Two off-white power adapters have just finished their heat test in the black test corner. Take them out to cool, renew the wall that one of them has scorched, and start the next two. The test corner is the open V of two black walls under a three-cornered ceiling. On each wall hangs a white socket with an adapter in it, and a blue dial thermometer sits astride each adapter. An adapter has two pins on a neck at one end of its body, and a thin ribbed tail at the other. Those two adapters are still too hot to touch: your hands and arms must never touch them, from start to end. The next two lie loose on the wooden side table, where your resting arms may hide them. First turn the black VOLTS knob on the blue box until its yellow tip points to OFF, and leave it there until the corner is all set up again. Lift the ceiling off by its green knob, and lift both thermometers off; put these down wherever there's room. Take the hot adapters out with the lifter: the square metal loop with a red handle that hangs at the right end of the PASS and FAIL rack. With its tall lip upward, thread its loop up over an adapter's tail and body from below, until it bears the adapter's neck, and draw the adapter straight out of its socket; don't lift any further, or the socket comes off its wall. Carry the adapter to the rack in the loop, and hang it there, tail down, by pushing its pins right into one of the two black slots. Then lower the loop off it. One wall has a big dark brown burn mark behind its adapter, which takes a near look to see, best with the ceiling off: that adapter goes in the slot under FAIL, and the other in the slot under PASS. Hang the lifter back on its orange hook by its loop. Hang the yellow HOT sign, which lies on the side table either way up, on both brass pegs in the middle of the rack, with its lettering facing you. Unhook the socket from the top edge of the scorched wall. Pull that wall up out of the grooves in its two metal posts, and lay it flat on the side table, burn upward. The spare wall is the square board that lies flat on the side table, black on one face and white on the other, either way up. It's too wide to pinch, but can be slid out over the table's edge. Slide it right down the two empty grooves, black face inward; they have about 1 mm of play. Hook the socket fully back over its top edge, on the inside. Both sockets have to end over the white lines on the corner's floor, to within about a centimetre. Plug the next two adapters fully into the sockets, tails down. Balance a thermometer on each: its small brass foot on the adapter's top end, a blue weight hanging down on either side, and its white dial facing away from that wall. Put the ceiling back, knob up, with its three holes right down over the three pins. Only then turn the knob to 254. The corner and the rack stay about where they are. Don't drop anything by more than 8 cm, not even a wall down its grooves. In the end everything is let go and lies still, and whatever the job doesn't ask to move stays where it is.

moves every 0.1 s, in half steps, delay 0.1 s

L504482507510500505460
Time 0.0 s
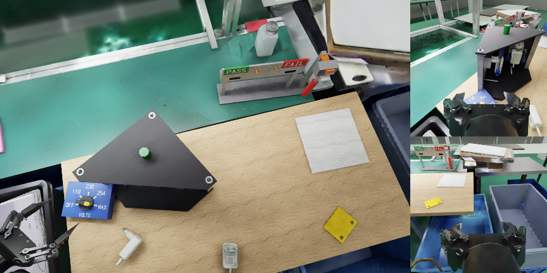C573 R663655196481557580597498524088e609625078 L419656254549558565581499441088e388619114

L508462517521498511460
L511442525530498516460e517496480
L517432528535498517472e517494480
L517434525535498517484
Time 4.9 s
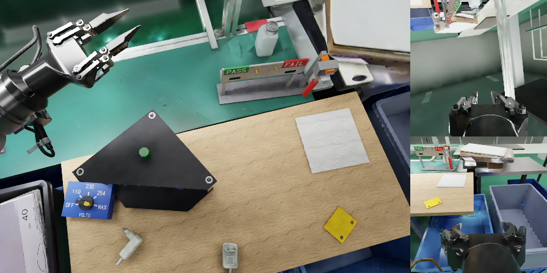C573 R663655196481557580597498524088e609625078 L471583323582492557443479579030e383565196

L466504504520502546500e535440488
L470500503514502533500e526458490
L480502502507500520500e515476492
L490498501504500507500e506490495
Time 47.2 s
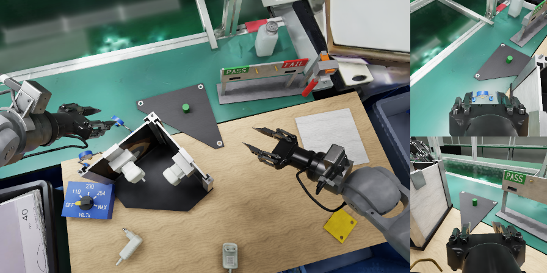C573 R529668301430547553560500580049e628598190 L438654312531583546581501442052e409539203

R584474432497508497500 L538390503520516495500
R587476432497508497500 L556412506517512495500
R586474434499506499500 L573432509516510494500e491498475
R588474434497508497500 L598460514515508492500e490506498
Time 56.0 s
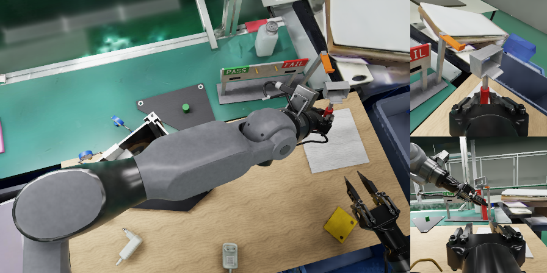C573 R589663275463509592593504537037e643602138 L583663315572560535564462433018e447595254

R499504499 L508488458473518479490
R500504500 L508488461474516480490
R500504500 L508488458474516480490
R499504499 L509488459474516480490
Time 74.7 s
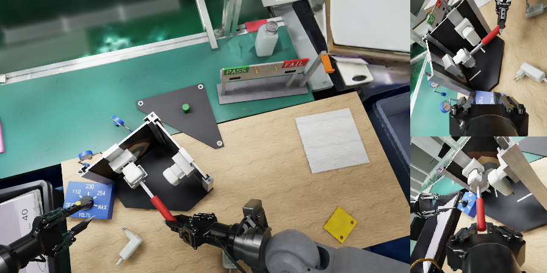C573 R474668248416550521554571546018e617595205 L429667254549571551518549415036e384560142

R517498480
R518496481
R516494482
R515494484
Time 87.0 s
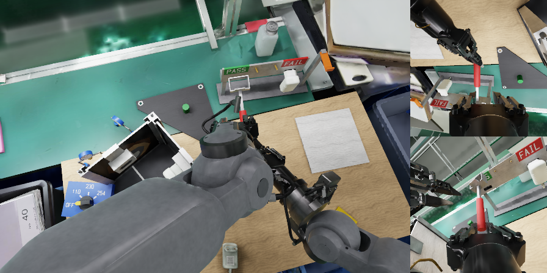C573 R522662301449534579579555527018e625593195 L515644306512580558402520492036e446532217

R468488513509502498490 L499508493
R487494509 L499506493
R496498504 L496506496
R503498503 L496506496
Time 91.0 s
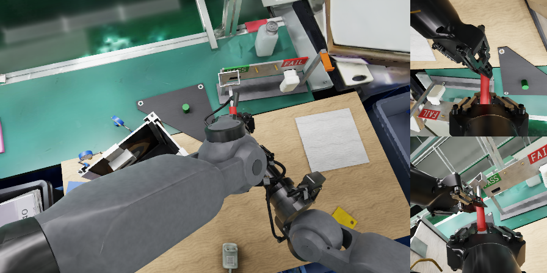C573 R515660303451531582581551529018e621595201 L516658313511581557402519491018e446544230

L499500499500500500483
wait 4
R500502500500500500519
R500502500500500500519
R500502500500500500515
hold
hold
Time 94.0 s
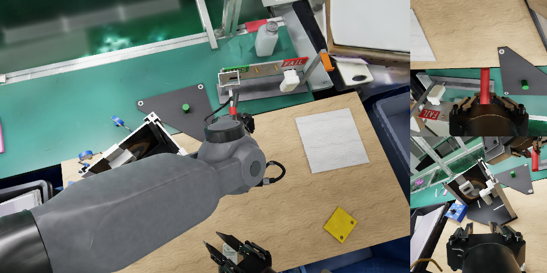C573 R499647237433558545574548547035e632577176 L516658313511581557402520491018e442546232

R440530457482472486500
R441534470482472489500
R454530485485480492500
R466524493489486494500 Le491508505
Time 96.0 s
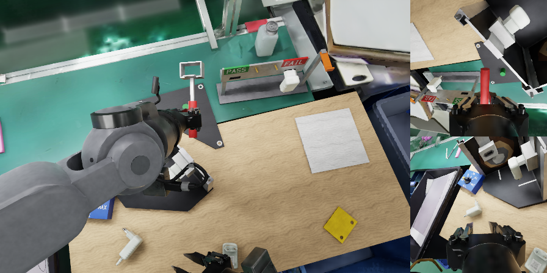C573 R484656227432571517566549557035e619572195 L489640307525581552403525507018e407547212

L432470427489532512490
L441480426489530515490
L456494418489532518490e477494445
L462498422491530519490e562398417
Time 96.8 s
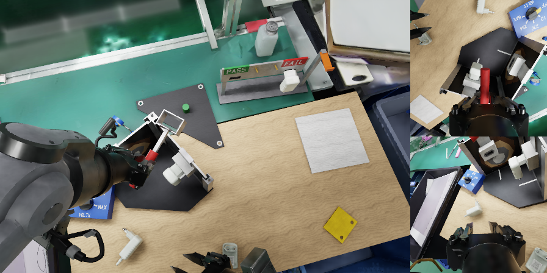C573 R483656227432571517566550557035e619573195 L470635278523593528412508548018e414529183

L449520419489528524490
L455524417488530522490
L462542416485528519490e527488476
L460556420486526518490e539486486
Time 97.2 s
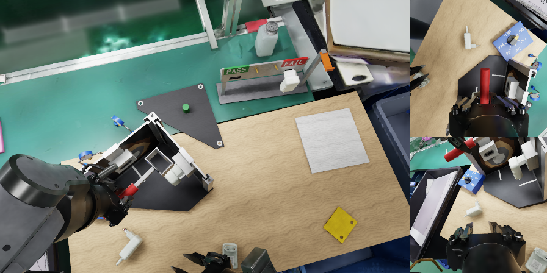C573 R483656227432571517566550557035e619573195 L458639259509599515426497568018e425522174

L466578436488518514490
L474592453491510508490
L484608479494502503490e534500577
L492618494494496497490e537508604
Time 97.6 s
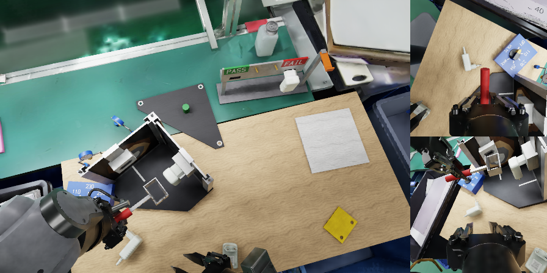C573 R483656227432571517566550557035e619573195 L452655250503600509435495576018e429521178

Re504512502 L486616499494494497490
Re504512502 L492606500494492497490
L503580503496494498490
L511558509
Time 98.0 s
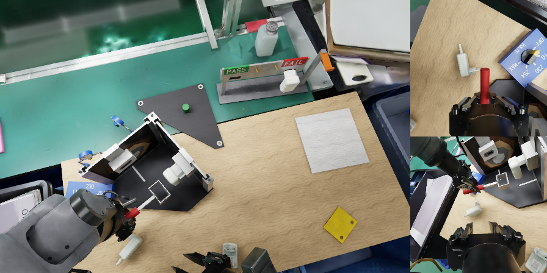C573 R483656227432571517566550557035e620575195 L451676250505600507432498573018e432525197

L515536519
L517524519
L511510515
L502504509
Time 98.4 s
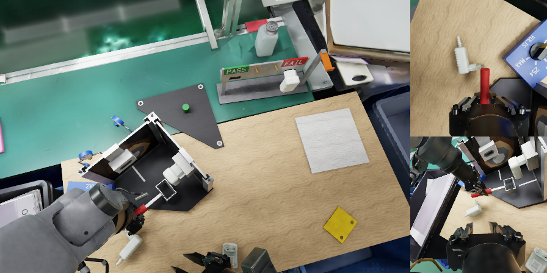C573 R483656227432571517566550557035e620575195 L454684253505600506432499573018e433529207

L498500504
L498500504
L498500504
hold
L498500504
L498500504
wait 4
L515502514500500497490
L528506528
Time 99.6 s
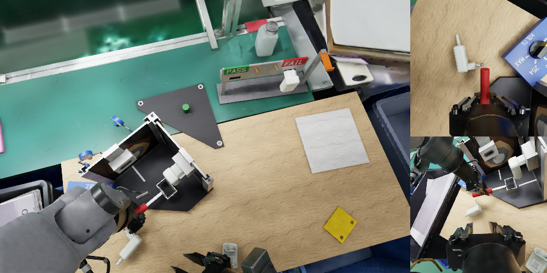C573 R483656227432571517566550557035e620575195 L454684254505600506432499573018e433530208

L531504529
L524504521
L512500511504500496490
L503496503508500490490
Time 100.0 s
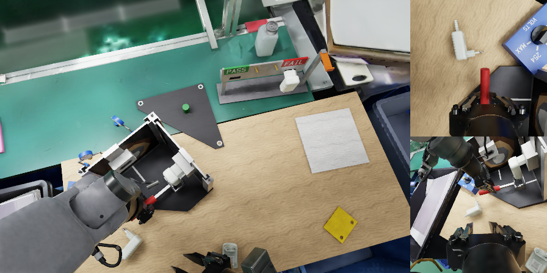C573 R483656227432571517566550557035e620575195 L460685259507600507432499573018e435531211

L497496494508500488490
L499496493509500489490
L499496493508500490490
L500496492508500490490
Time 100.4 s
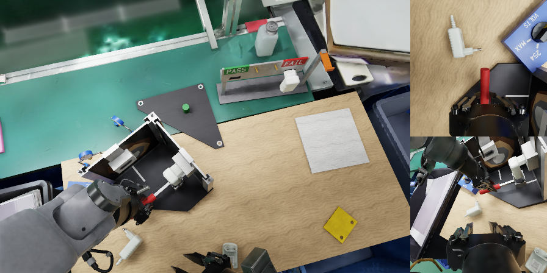C573 R483656227432571517566550557035e620575195 L460684260514598514432499573018e429531208

L500498494503500494490
L500500492
L502500496
L502500496
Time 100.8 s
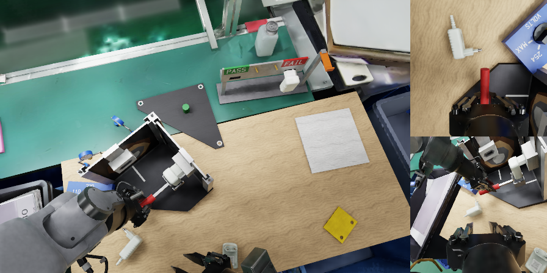C573 R483656227432571517566550557035e620575195 L459683260517597517432500573018e426531206

L503500494
L503500494
L502500496
L502500496
L503500494
L503500494
L502500496
L502500496
L503500494
L503500494
L502500496
L502500496
L503500494
L503500494
L502500496
L502500496
L503500494
L503500494
L502500496
L502500496
L503500494
L506496497
L509494498
L508490500
L508486500
L506482500
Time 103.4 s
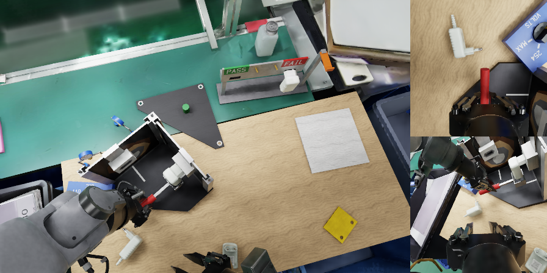C573 R483656227432571517566550557035e620575195 L460683260517597516432500573018e426531206

L504482499
L504480499
L503480497
L503486497
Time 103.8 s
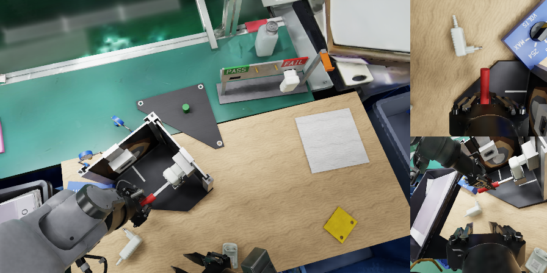C573 R483656227432571517566550557035e620575195 L460679260517597516432500573018e427530203

L503494497
L503498497
L504498496
L504498496
L503500497
L503500497
L503500497
L503500497
L503500497
L503500497
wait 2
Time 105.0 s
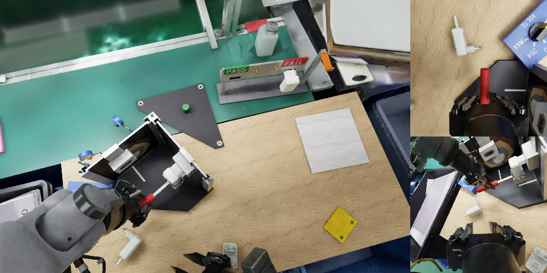C573 R483656227432571517566550557035e620575195 L460678260517597516432500573018e427529201

L501488499
L501476499
L499468501
L499468501
L499472501
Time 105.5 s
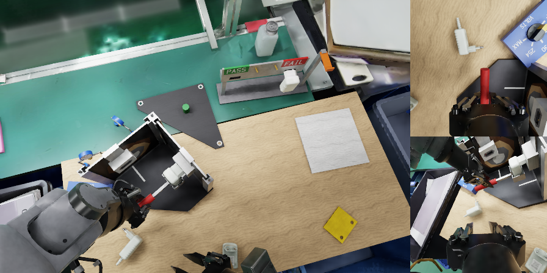C573 R483656227432571517566550557035e620575195 L461674259517597515432501573018e427527198

L499476501
L490484495
L482494489
L480500483
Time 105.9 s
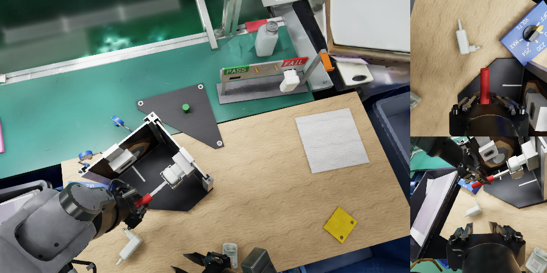C573 R483656227432571517566550557035e620575195 L460670259518597516432500573018e427525193

L480500481
L478500479
L477498480
L478498482
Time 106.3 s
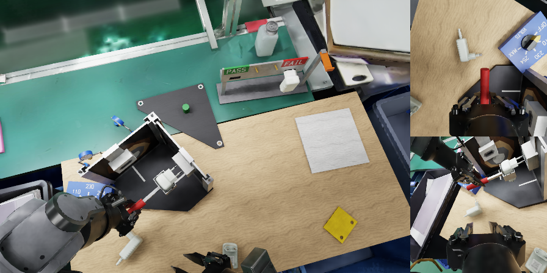C573 R483656227432571517566550557035e620575195 L456669255517597516432500573018e425525189

L482498484
L491500490
L496500496
hold
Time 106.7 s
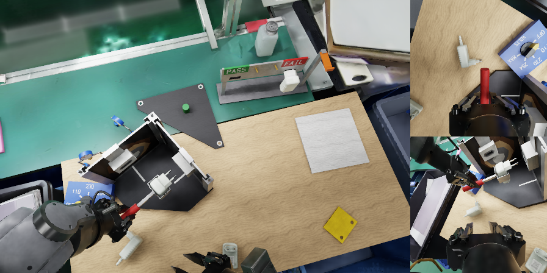C573 R483656227432571517566550557035e620575195 L453669253517597516432500573018e424525186

hold
R520504522507504499500
R542508543510508496500
R562512563512514495500
R571512576516516494500
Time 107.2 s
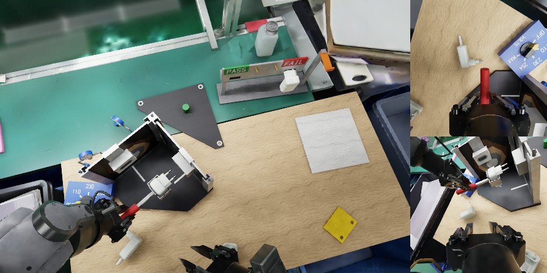C573 R487656231433571521567547557035e622576193 L453669253517597516432500573018e423525186

R578514580516516494500
R578514580516516494500
R578514580516516494500
R577514579516516494500
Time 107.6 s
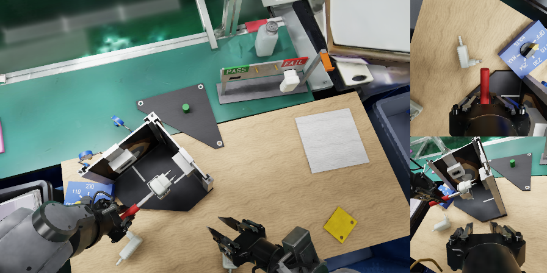C573 R505659249440570539576535555035e628579184 L453669253517597516432500573018e423525186

R577514579516516494500
R577516579516516494500
R578516580516516494500
R579516579516516494500
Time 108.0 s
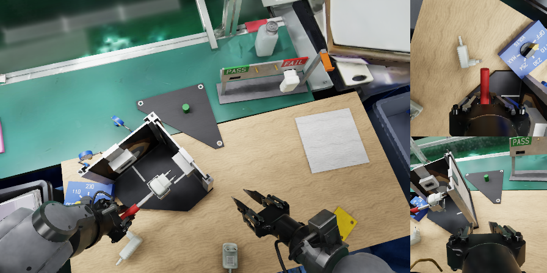C573 R520662265449567553583524550035e632582180 L453669253517597516432500573018e423525186

R579516579514516495500
R579516579514516495500
R581516581516516494500
R581516578516516494500
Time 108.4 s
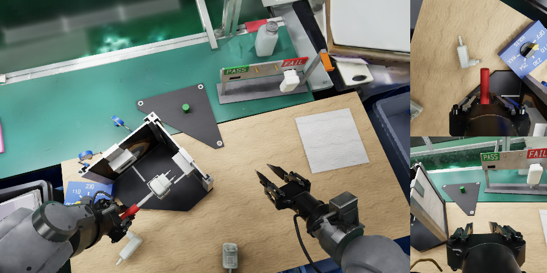C573 R534664279457563565588516544035e633584178 L453669253517597516432500573018e423525186

R581518578516516494500
R582518579515516492500
R578518575515516492500
R573514572516514494500
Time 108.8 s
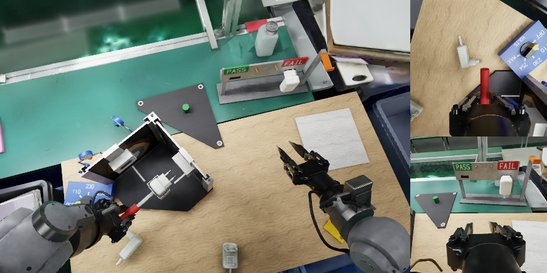C573 R551667298469555577594505534035e633588180 L453669253517597516432500573018e423525186

R557514554510510496500
R545512541507508496500
R523506522503504497500 L490490480
R508506506 L482482459499502499490
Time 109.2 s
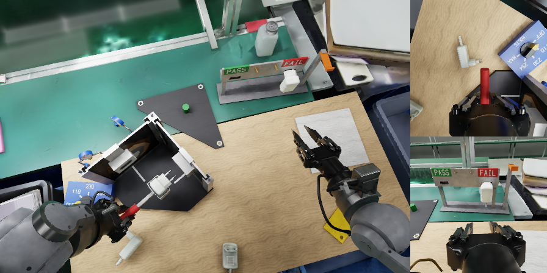C573 R561668307475550583596500529035e632590183 L453669253517597516432500573018e423525186

Re501510499 L488472463
Re503510497 L494466478501502499490
L506452497501506501490
L515444511501508501490
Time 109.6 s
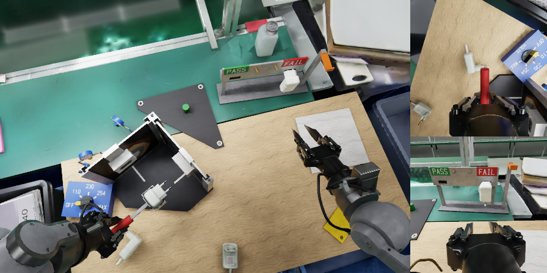C573 R562669308476550583596500528035e632591183 L451664246519597515434501575018e423523175

L528420534503514500490
L535402541503516500490
L538392552504516502490
L540392550504516502490
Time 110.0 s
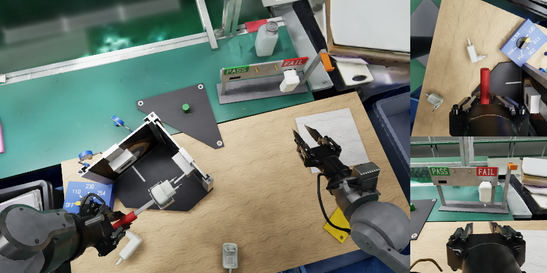C573 R562669308476550583596500528035e632591183 L456650248521597512440503580018e427521169

L541394552504516502490
L544394552504516502490
L526436535504510502490
L507478520
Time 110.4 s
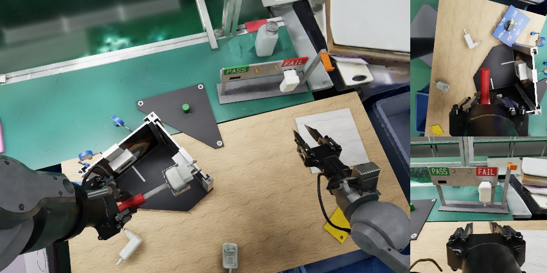C573 R562669308476550583596500528035e632591183 L465628257521597510451501587018e433519168

hold
hold
R501500501 L524464524500506500490
L550430546500512500490
L568436573503510500490
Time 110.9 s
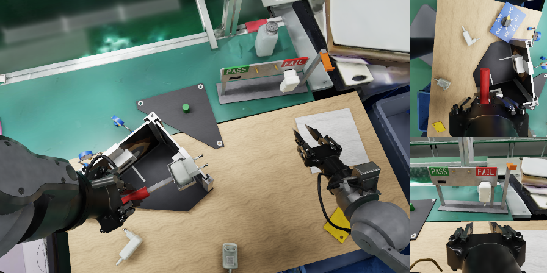C573 R562669308476550583596500528035e632591183 L467624259521597509453502588018e434519169

L576460582503506500490
L579504579500500500490
L579532579501496501490
L567562571500492503490
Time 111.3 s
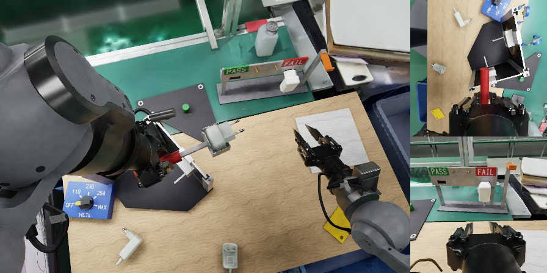C573 R562669308476550583596500528035e632591183 L484617275522597509457501590018e445519185

L562574565500490503490
L555584561499488501490e532530587
L555588558499486501490e530536586
L558588555499480501490
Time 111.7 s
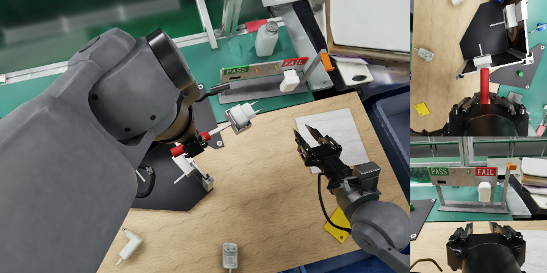C573 R562669308476550583596500528035e632591183 L496632289520597511449501586018e454524201

L558588553499476501490
L554582545500470503490
L548576538500464503490e543538553
L540558523500464503490e528530540
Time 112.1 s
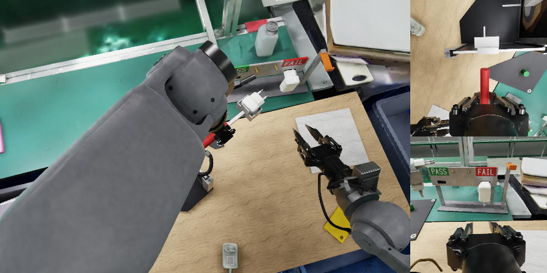C573 R562669308476550583596500528035e632591183 L507648297518597513435502576018e464530214

L535546512499464501490
L528532504500464500490
L518526502500464503490e508512515
L514524498500462503490e493514519
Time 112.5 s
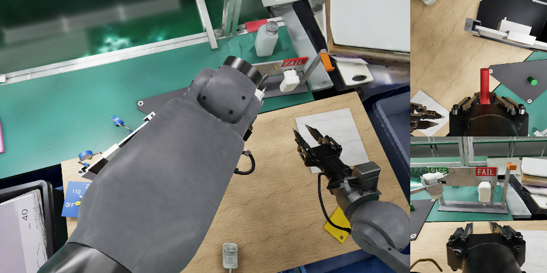C573 R562669308476550583596500528035e632591183 L514658301512598518414501552018e471535219

L523526493500464500490
L523524493500464500490
L519526491497464503490e497520524
L520526493499464501490e494524529
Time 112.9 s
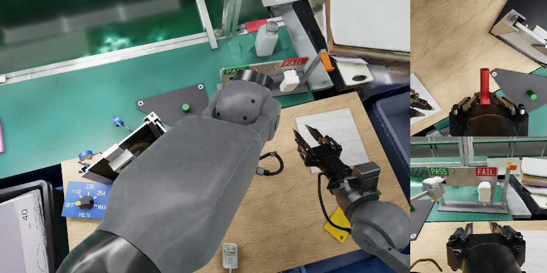C573 R562669308476550583596500528035e632591183 L518663300506598520403501525018e472538222

L524522497499464499490
L523520496497466500490
L518518500500468503490e500526527
L516514499500476500490e487524528
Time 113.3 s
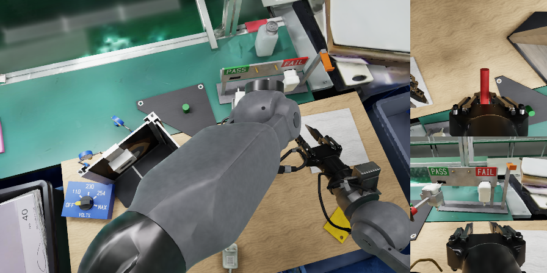C573 R562669308476550583596500528035e632591183 L521667299500598520400500499018e473542227

L516512497499482499490
L506506513500486500490
L501504528500492500490e477534534
L495502534e462540542
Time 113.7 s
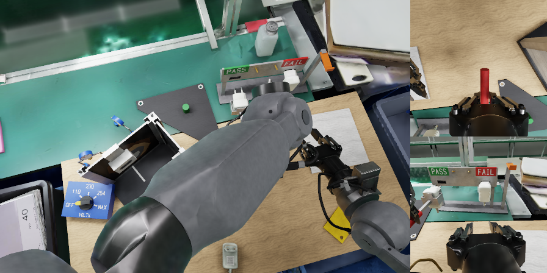C573 R562669308476550583596500528035e632591183 L524670300498598520401501487018e472546231

L500502530
L503500516
L500498506e492510510
Le491508508
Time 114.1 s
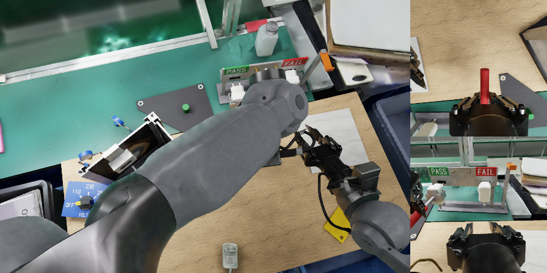C573 R562669308476550583596500528035e632591183 L523670305499598520401502485018e468551236

hold
hold
hold
hold
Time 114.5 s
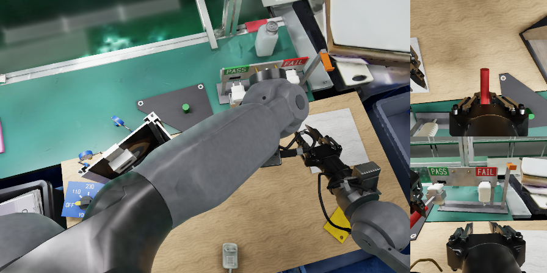C573 R562669308476550583596500528035e632591183 L523670305499598520401502485018e466552236

hold
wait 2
L501502510
L500502518501498501490
L499502514e478526520
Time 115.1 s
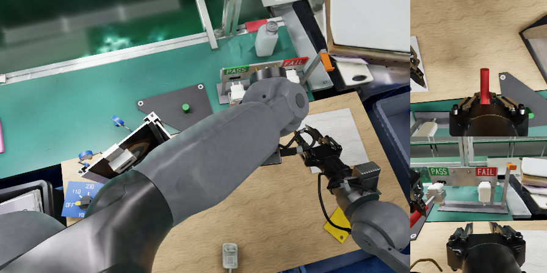C573 R562669308476550583596500528035e632591183 L523670306498598520401501485018e466552237

L500502508e466530525
L504504504
L504502504
L501502504
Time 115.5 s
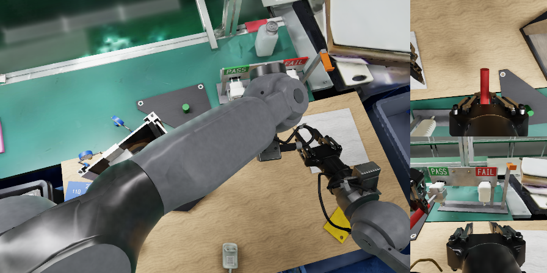C573 R562669308476550583596500528035e632591183 L523670308497598521401500484018e462557241

L500500503e474524516
L501498501e468528518
L507498499
L504496502
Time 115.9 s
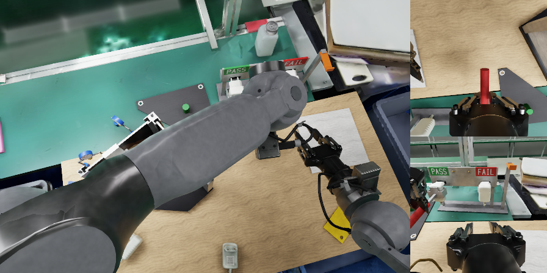C573 R562669308476550583596500528035e632591183 L522670309497598521401500484018e459561243

L501498504
L500502503e484520512
L500504503e479524513
L503504503
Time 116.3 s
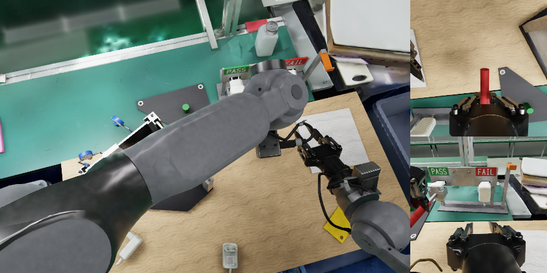C573 R562669308476550583596500528035e632591183 L522670310497598521401500485018e458562244

L503500503
L501498504
Le491512505
Le490510507
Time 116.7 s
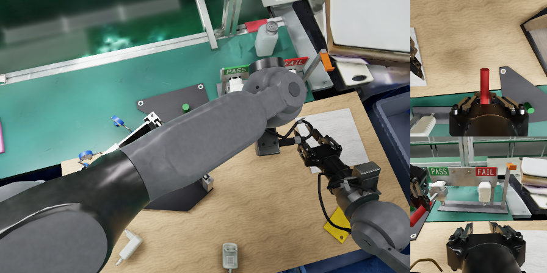C573 R562669308476550583596500528035e632591183 L522670311497598521401500484018e457564245

L504500499
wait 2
L501500501
L500498506
L500498508
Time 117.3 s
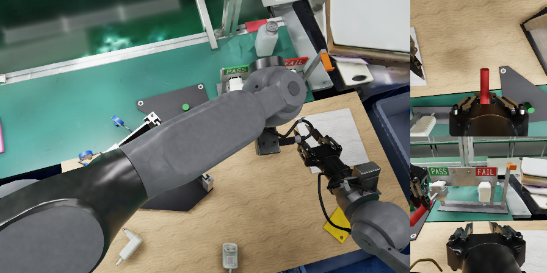C573 R562669308476550583596500528035e632591183 L522670311497598521401501484018e456566246

L500498508e495516507
L500498503e495516507
hold
hold
